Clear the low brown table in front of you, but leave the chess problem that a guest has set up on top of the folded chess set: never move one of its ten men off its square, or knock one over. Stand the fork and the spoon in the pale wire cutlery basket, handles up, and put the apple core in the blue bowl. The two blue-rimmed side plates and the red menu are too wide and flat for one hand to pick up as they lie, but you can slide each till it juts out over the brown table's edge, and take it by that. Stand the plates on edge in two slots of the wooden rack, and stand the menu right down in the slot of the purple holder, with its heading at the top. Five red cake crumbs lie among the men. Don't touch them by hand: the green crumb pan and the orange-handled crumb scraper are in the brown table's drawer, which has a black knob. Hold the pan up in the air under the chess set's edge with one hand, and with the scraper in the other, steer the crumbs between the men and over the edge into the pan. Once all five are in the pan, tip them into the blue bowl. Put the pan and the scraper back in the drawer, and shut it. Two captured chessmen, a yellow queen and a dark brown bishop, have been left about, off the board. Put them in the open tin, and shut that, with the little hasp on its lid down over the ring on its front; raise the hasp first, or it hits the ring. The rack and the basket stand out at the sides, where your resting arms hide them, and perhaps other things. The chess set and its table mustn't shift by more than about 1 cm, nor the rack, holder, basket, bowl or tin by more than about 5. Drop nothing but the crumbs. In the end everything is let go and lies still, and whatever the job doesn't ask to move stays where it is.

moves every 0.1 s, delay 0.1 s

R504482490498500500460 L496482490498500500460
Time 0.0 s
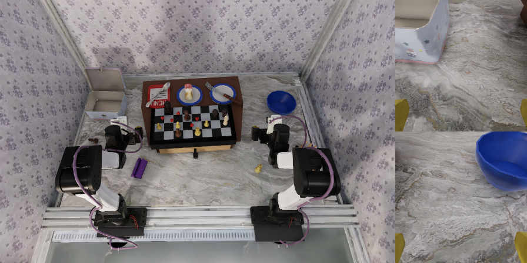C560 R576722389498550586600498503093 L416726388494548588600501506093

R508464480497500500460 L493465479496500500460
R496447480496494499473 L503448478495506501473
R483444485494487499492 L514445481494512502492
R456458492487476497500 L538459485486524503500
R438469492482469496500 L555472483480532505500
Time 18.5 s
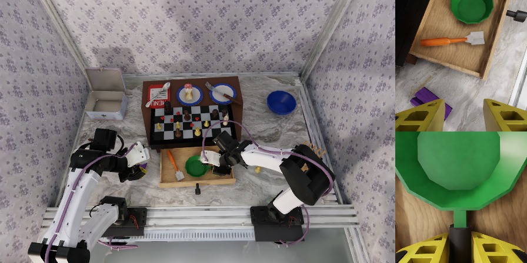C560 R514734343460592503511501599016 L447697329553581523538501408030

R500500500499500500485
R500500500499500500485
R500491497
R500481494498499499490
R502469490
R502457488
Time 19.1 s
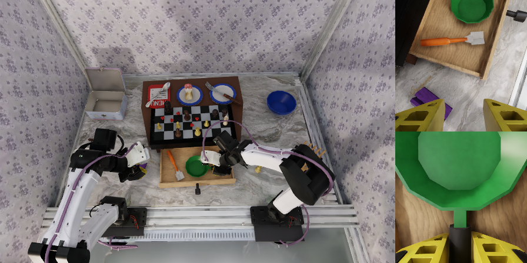C560 R515733342461592501511503599016 L447697329553581523538501408030

R516458492501501501490
R531465495502503501490
R547477496500504500490
R556486494499505500490
R560494488497503499490
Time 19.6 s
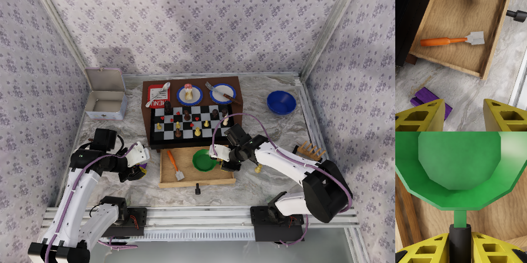C560 R525721344461592507517500598016 L447697329553581523538501408030

R558496485497501499490
R555495486497500500490
R553494486498499501490
R552494486498499502490
R551494486498499502490
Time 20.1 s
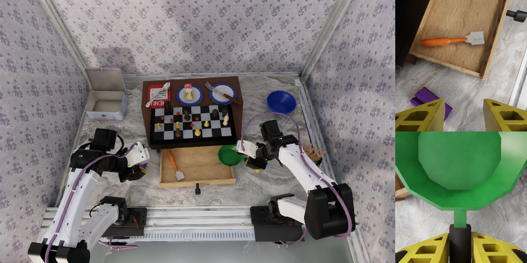C560 R551720346464592513531499595016 L447697329553581523538501408030

R529494486498497503490
R508493487498493503490
R492492489499491504490
R491492492499494504490
R492492495499497504490
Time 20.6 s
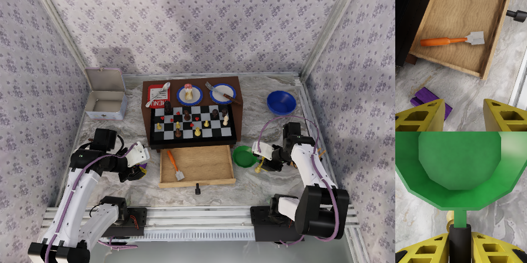C560 R563720344465593512532500595016 L447697329553581523538501408030

R492492495499498503490
R494492497500498503490
R495493498
R496495499
R498497500
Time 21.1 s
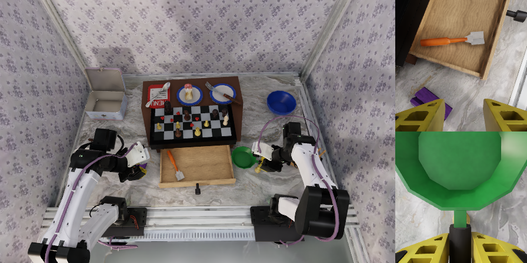C560 R562718343462592510530502595016 L447697329553581523538501408030

hold
hold
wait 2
L500500505495487502494
L500500510491474504494
L502500515489465505500
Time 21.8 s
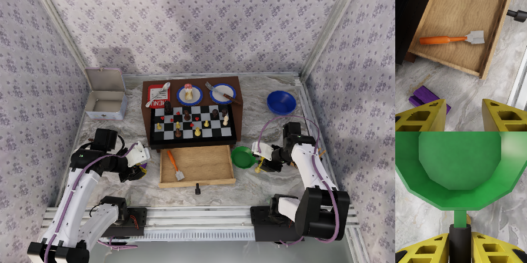C560 R561718343461592510529502596016 L447698329551583522542498409026

L501497523491458505500
L503495532495454504500
L505493538497451503500
L510494541499450502500
L514494543501449501500
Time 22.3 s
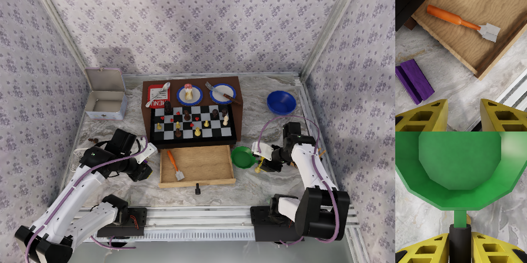C560 R561718343461592510529502596016 L449701329533592523576489435025

L519497543504449500500
L522499543507449500500
L527505541510449500500
L530509539513449500500
L534515536517450501500
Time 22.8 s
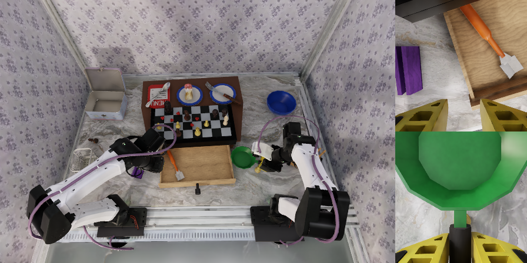C560 R561718343461592510529502596016 L457709336508596527598497483025

L537521534521451501500
L538531527525454502500
L539538521528458503500
L529522519524469500500
L519504521520479496500
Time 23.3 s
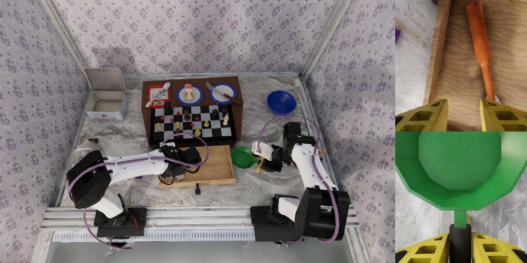C560 R561718343461592510529502596016 L470726338478590537595511529025

L512488521516487493500
L509486519513492494500
L508489516510496496500
L507490515509497497500
L506491512507498498500
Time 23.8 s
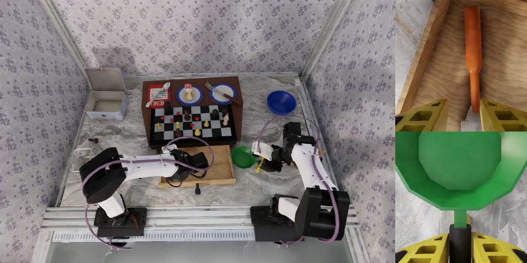C560 R561718343461592510529502596016 L473728341476587544591504542025

L504493509505499499500
L501497505
hold
hold
hold
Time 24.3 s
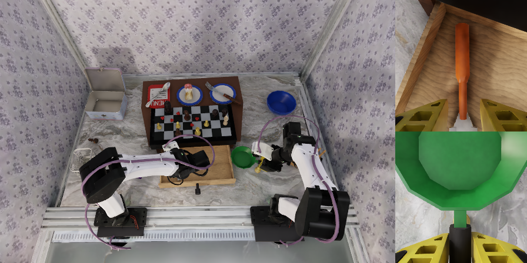C560 R561718343461592511529501596016 L474726344477584548590500544025

hold
L500501499
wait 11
L500511499
L501521499501500500500
L500527499
L496529497
L494524496
L495520497501499501500
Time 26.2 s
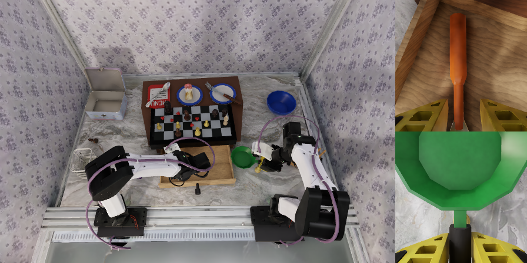C560 R561718343461592511529501596016 L475731344477584549590500543025

L495514497
L494511497
L493508496
L492507496
L491507496
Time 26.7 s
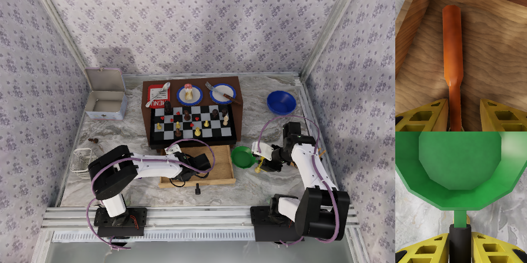C560 R561718343461592511529501596016 L476734344477584549590499543025

L491507496
L493506497
L496503498
L497503498
L497503498
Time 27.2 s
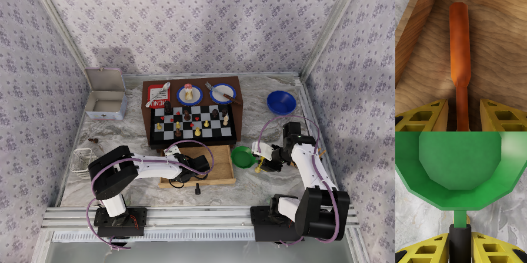C560 R561718343461592511529501596016 L475735344476584550590499544025

L497503498
L497503498
L497503498
L497503498498500501475
L497503498498500501475
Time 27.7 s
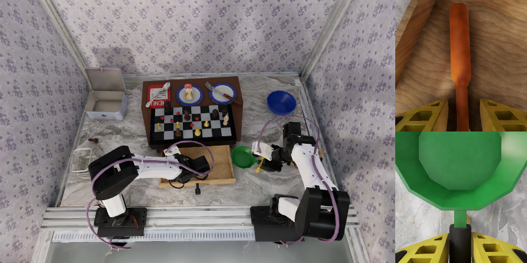C560 R561718343461592511529501596016 L474735344476583551590499544017

L501503498498500500491
L502503497498501500492
L502503497498500500492
L501503498
L502498498498502500492
L502493498497505500492
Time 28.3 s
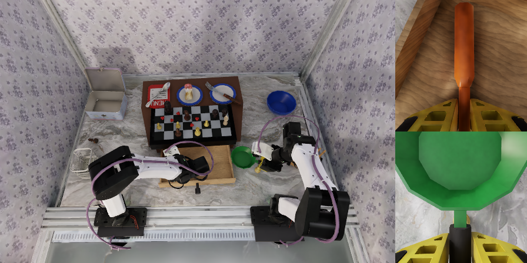C560 R561718343461592511529501596016 L474735344475582551590500544008

L505493498497515500492
L507492497498525499492
L509492497498533498492
L512492497498538498492
L518491499498541497492
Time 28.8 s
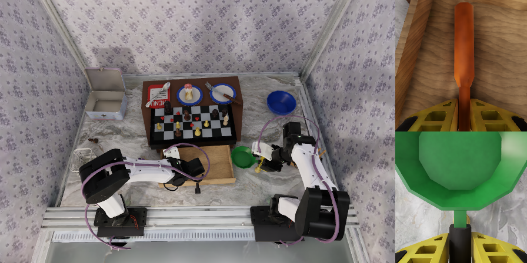C560 R561718343461592511529501596016 L472735343484582554597502526008

L522491499499543497492
L523491499499544496492
L525490497499545495492
L527490496498546494492
L530490494498547493492
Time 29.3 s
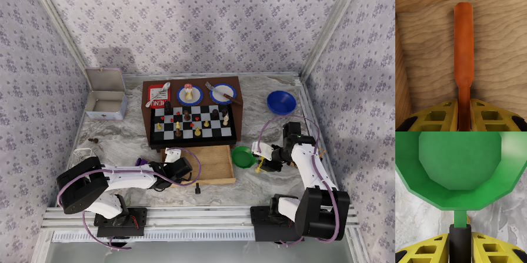C560 R561718343461592511529501596016 L470735342505583555598506482008

L531490493498548493492
L531490491498550493492
L530490489498551493492
L528490487498551493492
L527490484499551493492
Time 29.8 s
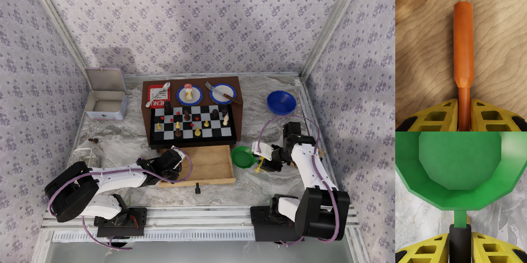C560 R561718343461592511529501596016 L472735342528585544580505440008

L525490483499552493492
L524490482499552492492
L522490483499551493492
L522490484498548493492
L521490484498545494492
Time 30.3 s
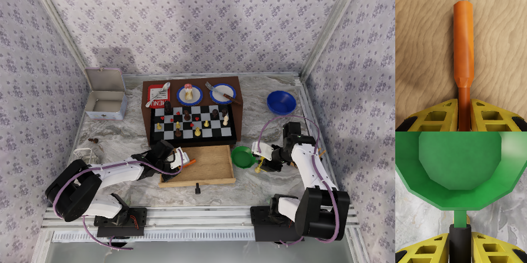C560 R561718343461592511529501596016 L475735342546585525542503409008

L517495484497534494492
L513499485497525495492
L509499486496516495492
L507498487496512496492
L506498488496509497492
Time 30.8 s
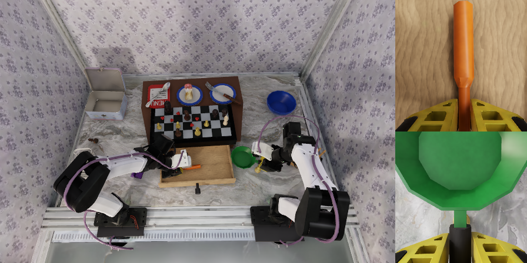C560 R561718343461592511529501596016 L478735342553584511515504401008

L505498488495508497492
L505499488495507497492
L505498488495506497492
L505498488495506497492
L505498488495506497492
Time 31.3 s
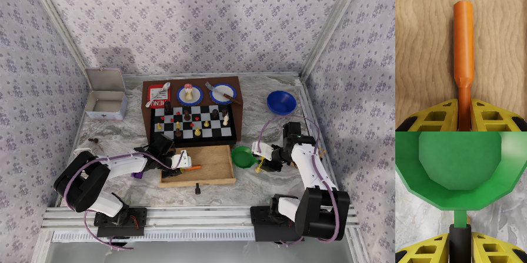C560 R561718343461592511529501596016 L478735342554584511513505401008

L505499488495506498518
L505499488495506498518
L505499488494506498515
L505499488494506498500
L504499489495505498500
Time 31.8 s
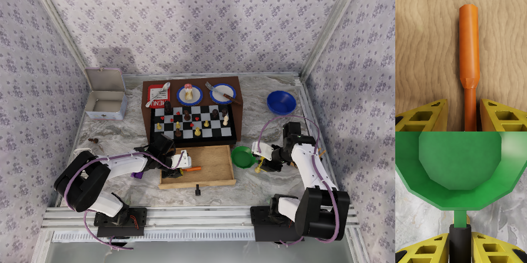C560 R561718343461592511529501596016 L478735342554583510512504401025

L503499490496504498500
L499488493495503500500
L495477496495503501500
L496460495494504508500
L501444497497505513500
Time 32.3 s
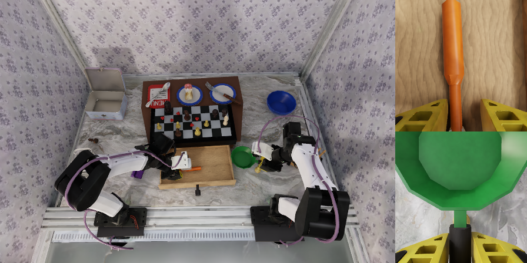C560 R561718343461592511529501596016 L477734338551586501508496400025

L506437500500505520500
L504441498501504526500
L498461499500501533500
L494480503499497538500
L499499509500493540500
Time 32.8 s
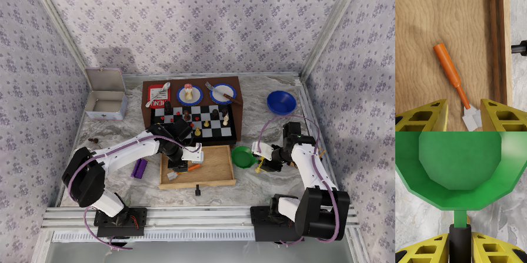C560 R561718343461592511529501596016 L485714339528596495499495400025

L506507514503492539500
L517521517506490536500
L524531517508490533500
L514520514508491522500
L502504511508493513500
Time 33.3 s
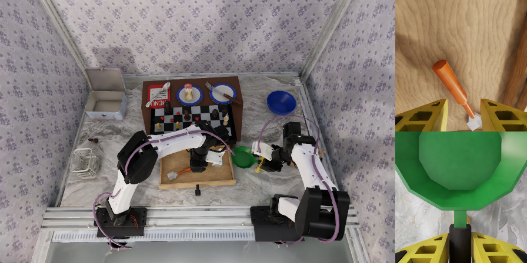C560 R561718343461592511529501596016 L495726341482598493505493400025

L492487509507494505500
L495481511507495501500
L498483511506497500500
L499483511506497499500
L500485509505498498500
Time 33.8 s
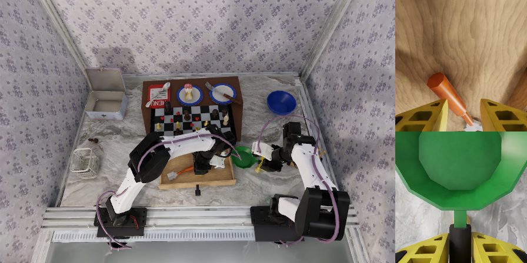C560 R561718343461592511529501596016 L495728341474596494509496400025

L499489506504498498500
L500491504503499498500
L501493502
L501497501
hold
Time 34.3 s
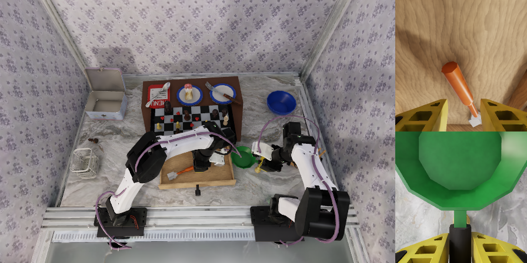C560 R561718343461592511529501596016 L495725343475597498511501401025

hold
hold
L497505504502501500512
L494509508504502500512
L492514509505502500507
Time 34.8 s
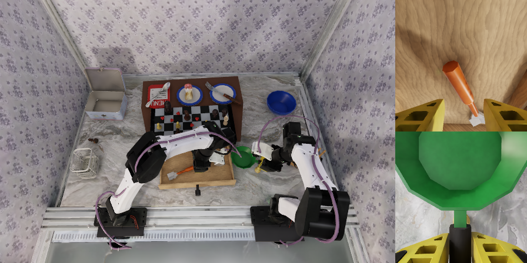C560 R561718343461592511529501596016 L495725344474597498511501401034

L492518509506503499500
L498521507505503498500
L503522506504503497500
L506523505503503497500
L505525504502503498500
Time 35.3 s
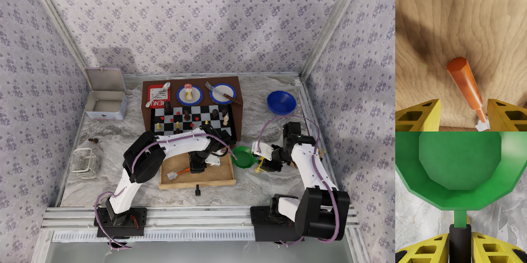C560 R561718343461592511529501596016 L491729345473596502510505401037

L504521503501502498500
L503518502
L502516501
L501516500
L501515500
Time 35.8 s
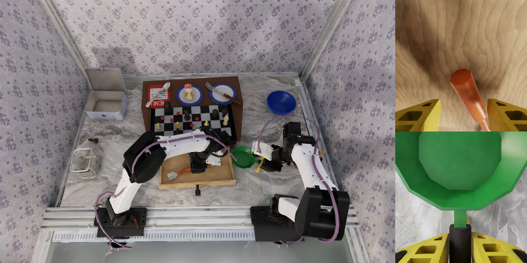C560 R561718343461592511529501596016 L492731346475597504510507401037

L501515500
L501513500
L501510500
L500508500
L499507499
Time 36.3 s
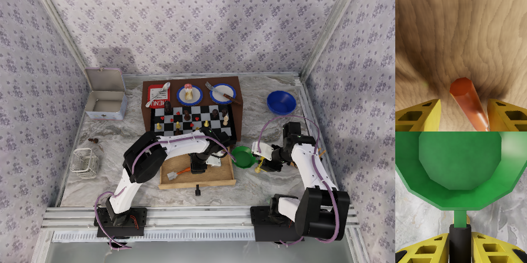C560 R561718343461592511529501596016 L492733346476597505509507401037

L498505499
L498502499
L498502499
L498502499499500502463
L498502499499500502463
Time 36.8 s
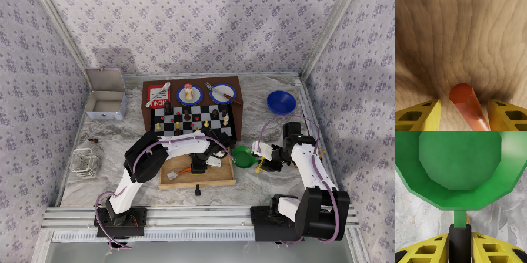C560 R561718343461592511529501596016 L492734346476597505509507401027

L498502499499500501484
L498501499500500501485
L498501499500500501485
L498501499500500501485
L498493496
L498484494499501502490
L499467489500500501490
L499450486
L500433492506497491490
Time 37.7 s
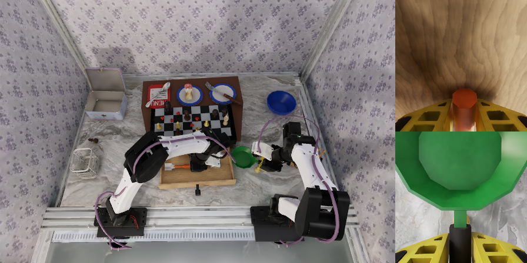C560 R561718343461592511529501596016 L491733345474596503508506400015

L502419498511493482490
L498409503517490472490
L494410505519488467490
L490420506520486465490
L494425511521485461490
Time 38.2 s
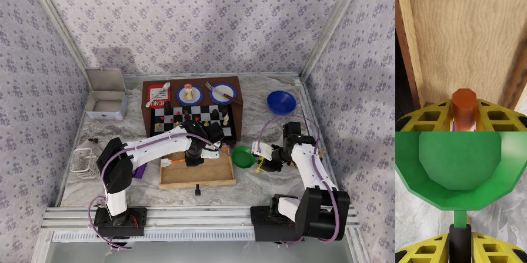C560 R561718343461592511529501596016 L490707344496598517517517403015

L495429512522485459490
L496428511523485457490
L495428510523485455490
L493428510523484454490
L491432511523484453490
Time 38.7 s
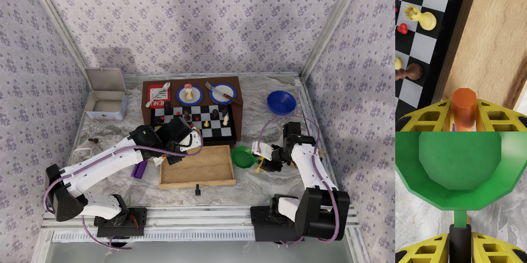C560 R561718343461592511529501596016 L481688344529587541542527413015

L490434510523484452490
L489440511522484451490
L488443511522484450490
L486457513521484450490
L486468514520484451490
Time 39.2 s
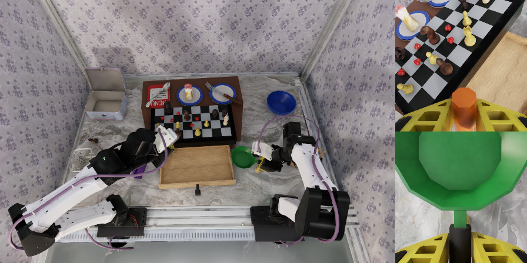C560 R561718343461592511529501596016 L471681345550558565569519430015

L494466512517489461490
L503456509515494470490
L508444507514498476490
L506451505512499481490
L504457503511499484490
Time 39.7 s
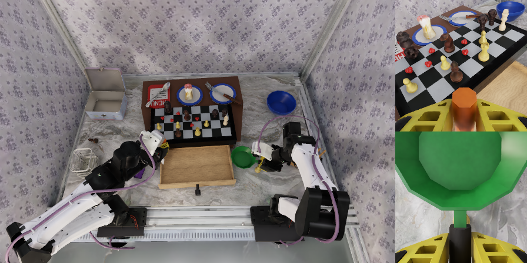C560 R561718343461592511529501596016 L467682347553539575580505440015

L504459502510500485490
L503464502509500487490
L503470502508500490490
L502476501506500493490
L502484501504500496490
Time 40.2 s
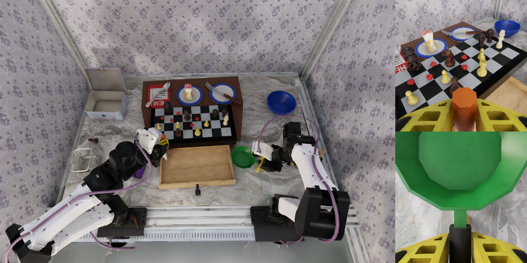C560 R561718343461592511529501596016 L468676348556530578581501441015

L501490500502501498490
L501493500
L500497500
hold
hold
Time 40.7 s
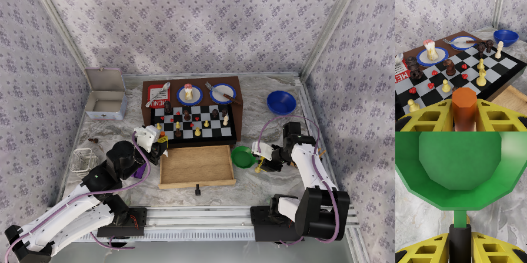C560 R561718343461592511529501596016 L468673348556525579581500442015

L501502499
L501502499
hold
hold
hold
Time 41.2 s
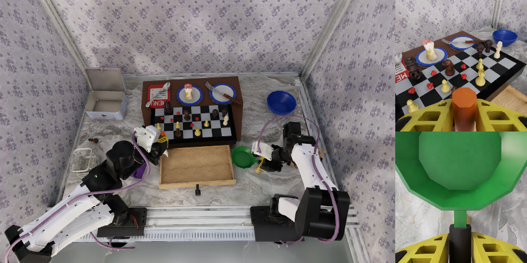C560 R561718343461592511529501596016 L469673348557525578581499441015

R480501499500501500490 L500484502501500500490
R461502499500502500490 L501467505503500499490
R446504497500503501490 L507460516503500499490
R446507496498507501490 L515472527501501501490
R449509499498510500490 L524491538498501504490
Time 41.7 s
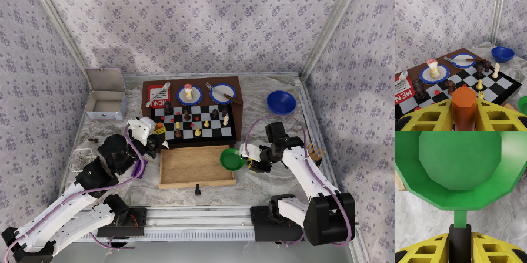C560 R547717341461591508521500598016 L469659351558517580581498442015

R450508502499511500490 L530496542498502503490
R451509505499512500490 L534494541
R452509508499512500490 L536490540502503499490
R452506512500511500490 L538489538504503498490
R450500516503510501490 L540489538504503498490
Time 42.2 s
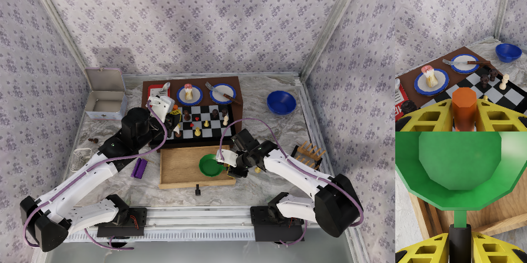C560 R527721336463593504521504598016 L481659368557525578581499441015

R454495520505509503490 L535494534504502498490
R459494521505508503490 L530498529503501499490
R467495521504507503490 L521500523
R470496520504506502490 L516500520
R471496519504505502490 L513505516
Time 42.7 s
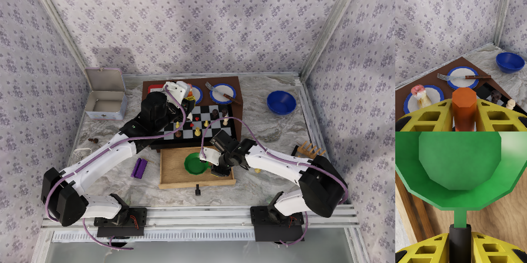C560 R512722339463593506525504597016 L492659381558524578580499440015

R472496519504504502490 L512509514
R479496516504503502490 L508518510
R486497513503503502490 L506524507
R492497510503503501490 L503532504
R493498510503503501490 L502544503
